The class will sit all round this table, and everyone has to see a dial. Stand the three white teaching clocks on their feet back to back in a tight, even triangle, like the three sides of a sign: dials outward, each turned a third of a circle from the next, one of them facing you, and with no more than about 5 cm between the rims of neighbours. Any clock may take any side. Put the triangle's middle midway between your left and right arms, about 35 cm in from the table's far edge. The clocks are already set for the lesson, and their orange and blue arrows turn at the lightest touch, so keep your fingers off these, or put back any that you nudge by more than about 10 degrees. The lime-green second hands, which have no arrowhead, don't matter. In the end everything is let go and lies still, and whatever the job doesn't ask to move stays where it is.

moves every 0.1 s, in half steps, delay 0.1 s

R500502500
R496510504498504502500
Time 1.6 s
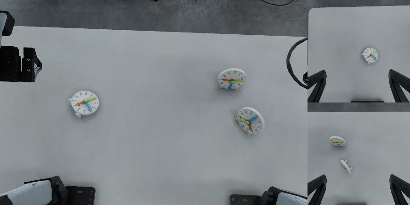C569 R593619308503587549600499496098 L421622318502589547600501494098

R493522509496510506500
R489534513497518510500
R483544515495526512500
R481554513493534515500
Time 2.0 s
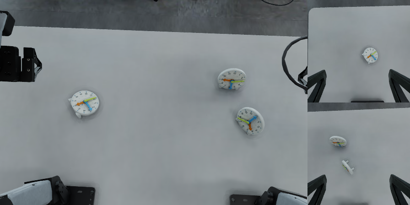C569 R592625310502588547600503491098 L421622318502589547600501494098

R477560512493540517500
R477566510493546519500
R472570506495550518500
R472574502495554516500
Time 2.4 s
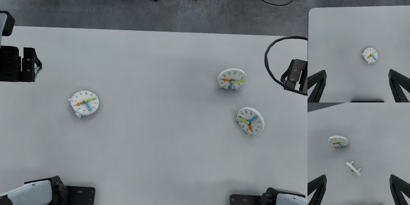C569 R587637313502591541596510473098 L421622318502589547600501494098

R470576494495556516500
R471574490497558514500
R473572486499560512500
R477568484501558510500
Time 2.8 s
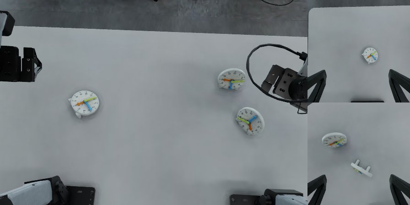C569 R581653312505594535586514451098 L421622318502589546600501494098

R479564481503558510500
R483558479505554508500
R485552479504550506500
R489544481506544504500
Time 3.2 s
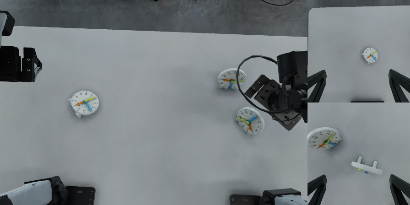C569 R576666309508595531571516432098 L421622318502589546600501494098

R493534484508538503500
R497522486508532501500
R499508492508524499500
R502498498508516499500
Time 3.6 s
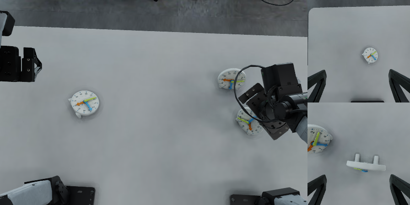C569 R575672306511595529560517422098 L421622318502589546600501494098

R504492502508510499500
R504490502506506498500
R502490502506504498500
R502490504506504498500
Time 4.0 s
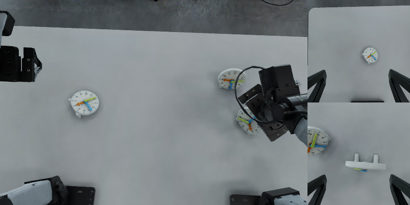C569 R575672306512595529558517420098 L421622318502589546600501494098

R502492502506502498500
R502494502
hold
hold
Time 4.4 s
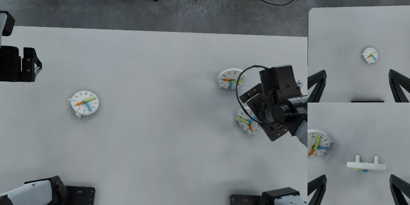C569 R575671306513594532557519420098 L421622318502589546600501494098

hold
hold
R502530496486500499500
R503554492476500496500
R504554494476500496500
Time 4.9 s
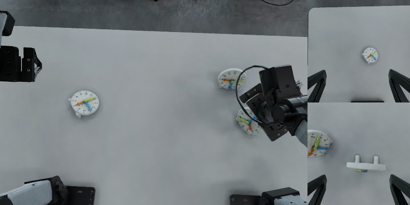C569 R575674306514595528557515419098 L421622318502589546600501494098

R504552494478502498500
R502546498480502497500
R502548498480502497500
R502536500486500499500
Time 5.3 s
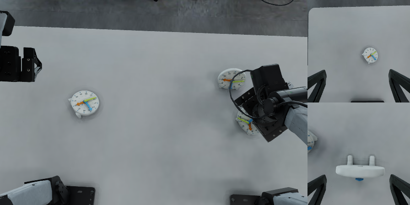C569 R576681305516597516557504418098 L421622318502589546600501494098

R502528502490500499500
R502528498490500499500
R502530496488500499500
R502530496488500499500
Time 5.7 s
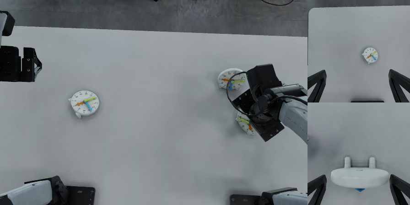C569 R576685305517598513557501418098 L421622318502589546600501494098

R502528496488500499500
R502528496488500499500
R502526498490500499500
R502520498492500499500
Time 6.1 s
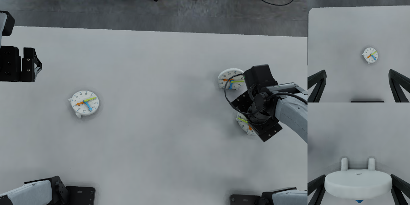C569 R576688305518598510557498418098 L421622318502589546600501494098

R502514498494500500500
R502510498
R502510498
R502510498
R502510498
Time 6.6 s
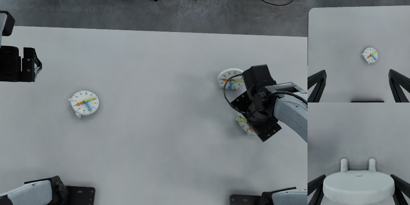C569 R576688305518598509557497418098 L421622318502589546600501494098

R502508498
R502504500
hold
hold
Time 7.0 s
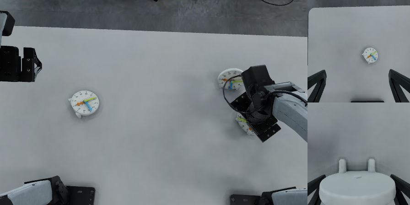C569 R576689305518598507557495418098 L421622318502589546600501494098

hold
hold
R500500502500500500460
R500498502500502500460
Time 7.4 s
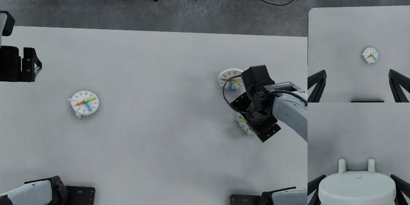C569 R576690305518598507557495418093 L421622318502589546600501494098

R498498502500502500460
R498498502500500500460
R498498502500500500460
R492476501500496500490
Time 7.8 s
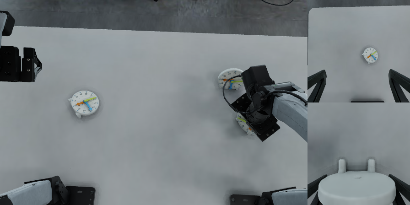C569 R576690305518598507557495418093 L421622318502589546600501494098

R486452501500492500490
R458448505504486502490
R429450513510480503490
R418456508512478503490
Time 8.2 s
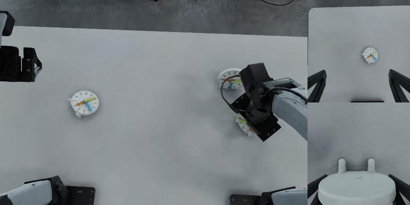C569 R571686303518598504563491423093 L421622318502589546600501494098

R414464506512482503490
R412470504512482503490
R412476502510482503490
R412482500508482501490
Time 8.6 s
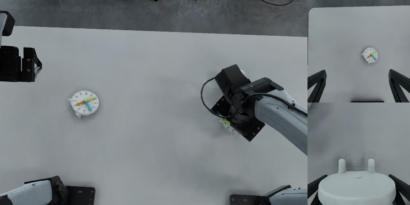C569 R557683302516598509573494432093 L421622318502589546600501494098

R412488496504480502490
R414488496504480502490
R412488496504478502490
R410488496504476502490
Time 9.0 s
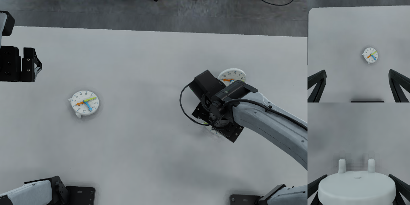C569 R543683301515598511582494442093 L421622318502589546600501494098

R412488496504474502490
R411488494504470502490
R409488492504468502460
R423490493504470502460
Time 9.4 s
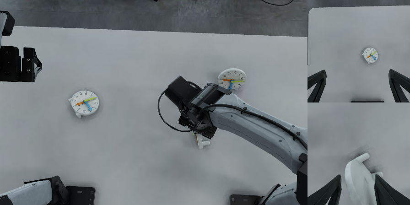C569 R529683299512598514590495456040 L421622318502589546600501494098

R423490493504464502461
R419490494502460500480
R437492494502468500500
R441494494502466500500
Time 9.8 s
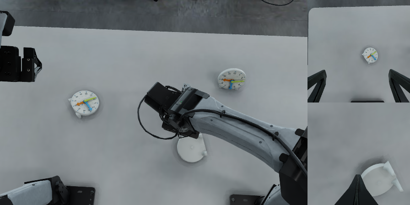C569 R517683298510598516596495472000 L421622318502589546600501494098

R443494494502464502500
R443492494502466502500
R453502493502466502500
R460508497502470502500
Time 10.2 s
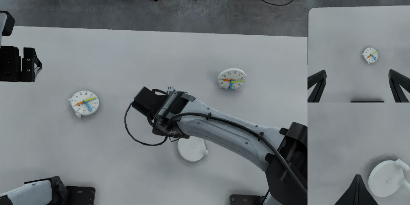C569 R511684297508598517599494487000 L421622318502589546600501494098

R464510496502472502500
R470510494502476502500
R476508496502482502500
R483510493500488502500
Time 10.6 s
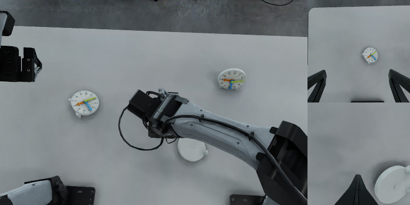C569 R508686298505598519600495497000 L421622318502589546600501494098

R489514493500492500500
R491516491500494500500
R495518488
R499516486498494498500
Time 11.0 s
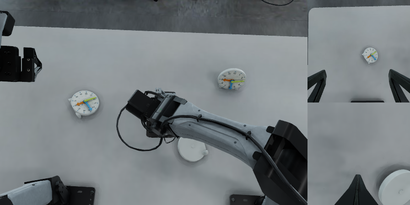C569 R506687298503598520600497498000 L421622318502589546600501494098

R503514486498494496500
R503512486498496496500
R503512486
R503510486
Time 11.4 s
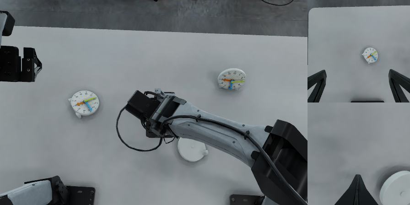C569 R506688298503598519600497499000 L421622318502589546600501494098

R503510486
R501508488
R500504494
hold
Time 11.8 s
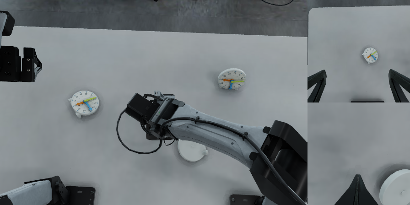C569 R506689297504598519600496500000 L421622318502589546600501494098

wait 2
R500490498494484500540
R500478498490470499540
R502470496484458499540
R496458502484452503540
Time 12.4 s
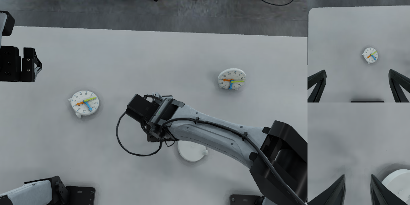C569 R508689294506599513599492512049 L421622318502589546600501494098

R493452509486452507540
R492450507486450507530
R496452502486450507514
R496452502486450507505
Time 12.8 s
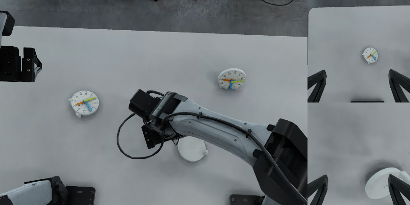C569 R510686292507600504593492537098 L421622318502589546600501494098

R498454500486450507500
R500456500488450507500
R500462500488450505500
R500462502488450505500
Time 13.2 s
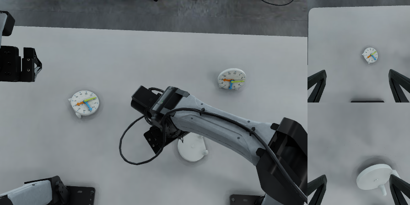C569 R513684289511599496580494560098 L421622318502589546600501494098

R500466504490450503500
R502472502490450501500
R504476502490450499500
R502480502490450497500
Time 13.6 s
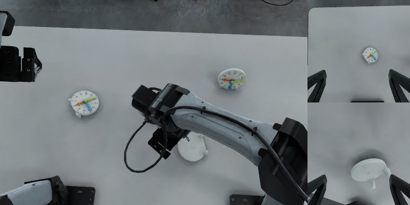C569 R516681287516598492563497578098 L421622318502589546600501494098

R502480502492450495500
R502482500494450494500
R502484500495448492500
R502486502497448492500
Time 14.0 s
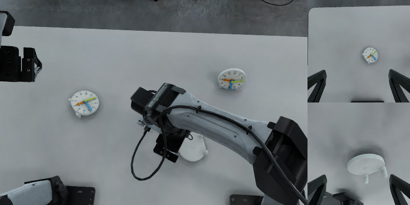C569 R518680284524597489542500591098 L421622318502589546600501494098

R502488504497448490500
R502490504499448488500
R500494506499448488500
R501496508501448488500
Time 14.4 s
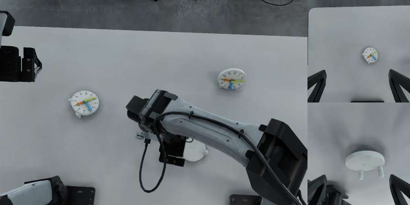C569 R520681283533594493517501599098 L421622318502589546600501494098

R501498512501448488500
R501502512501448486500
R501506512503448482500
R503508512503448482500
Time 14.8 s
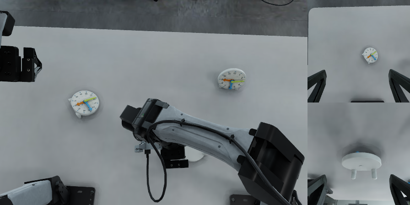C569 R520683283540592502491501600098 L421622318502589546600501494098

R503502512503464488500
R505498512501478492500
R505496510502490496500
R504498506502494496500
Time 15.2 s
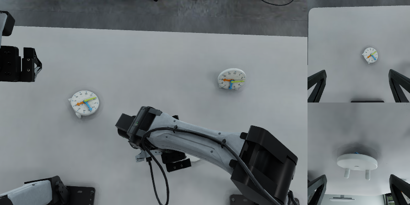C569 R520683284543590509477501597098 L421622318502589546600501494098

R502498504
R502498504
hold
hold
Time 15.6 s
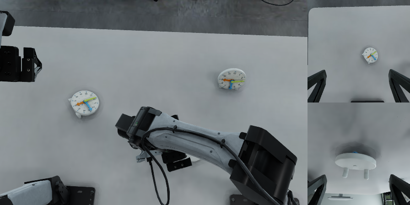C569 R520683284544589510475501597098 L421622318502589546600501494098

hold
hold
hold
hold
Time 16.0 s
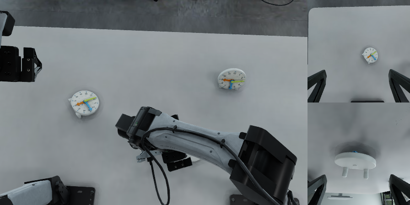C569 R520683284545589511475501597098 L421622318502589546600501494098

hold
R504528498
R510550495
R517560491
R530550492
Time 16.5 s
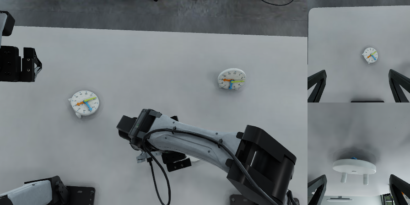C569 R521689284544589511475500597098 L421622318502589546600501494098

R532536498
R532526502
R528516504
R522508506
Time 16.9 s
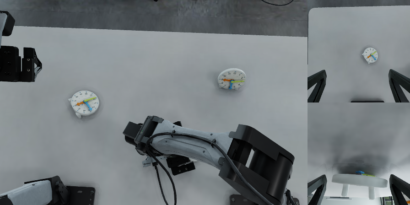C569 R525695282545588511474502596098 L421622318502589546600501494098

R521502509
R519498511
R521496513502502506500
R521494513502502506500
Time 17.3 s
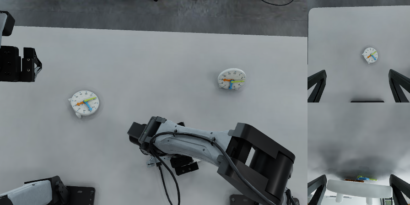C569 R527697283547588510474503596098 L421622318502589546600501494098

R519492511502502506500
R515490509502504506500
R511490507502504506500
R506490506502504506500
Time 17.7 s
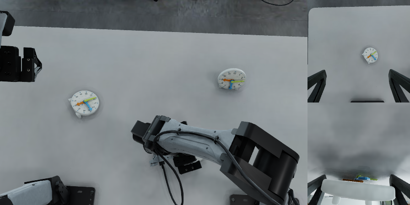C569 R529697284547588511473502596098 L421622318502589546600501494098

R506490506503504508500
R504490506503504508500
R504490506502504506500
R500492504500502506500
R498494502
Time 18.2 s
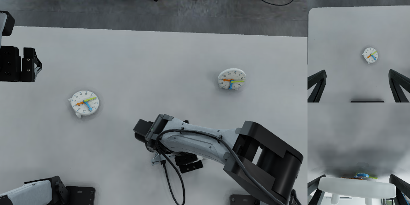C569 R530697284546588511474501597098 L421622318502589546600501494098

R498496500
hold
hold
hold
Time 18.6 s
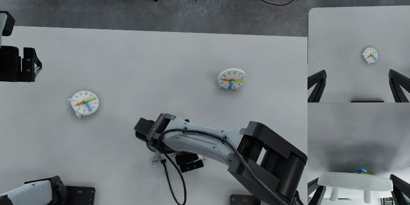C569 R530696285544589511474501597098 L421622318502589546600501494098

hold
R500500500500502500460
R500500500500500500460
R500500500500500500460
R500500500500500500460
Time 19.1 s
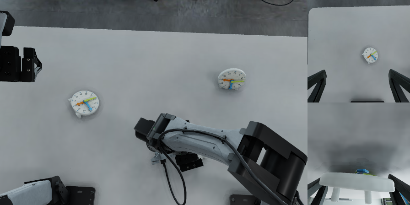C569 R530696285544589511474501597092 L421622318502589546600501494098

R500500500500500500460
R500476500500502506490
R498450502501502514490
R489432509502502528490
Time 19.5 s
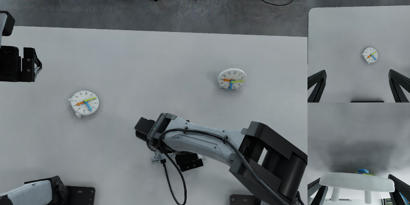C569 R530693285541590510475500597092 L421622318502589546600501494098

R479428515503502538490
R468448524501502542490
R456468533501502544490
R450488535501502544490
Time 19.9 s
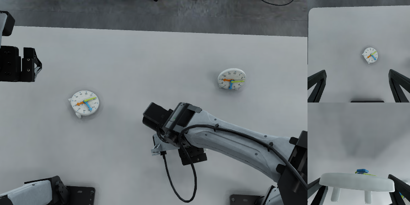C569 R525683290520597514480490597092 L421622318502589546600501494098

R450496535501504542490
R452498529499504542490
R456502527499504542490
R456502525501506544490
